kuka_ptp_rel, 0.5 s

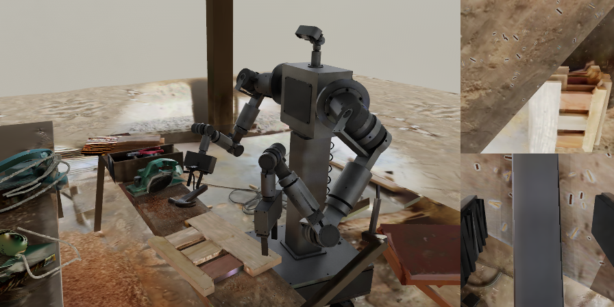R joints 115 -73 -97 -100 21 95 -12, 470 -235 69, 40 31 -86, 62 -79 0, 50. L joints 50 59 -76 -109 -43 144 -1, 408 548 177, -5 3 -100, -68 -73 1, 96. Camera 939 1617 935, -32 -88 -34, -94 34 0

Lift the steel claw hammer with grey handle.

R: PTP_REL {A1 -1.12, A2 0.19, A3 -0.03, A4 0.57, A5 -0.02, A6 -1.67, A7 -0.23}
R: GRIP(50.2)
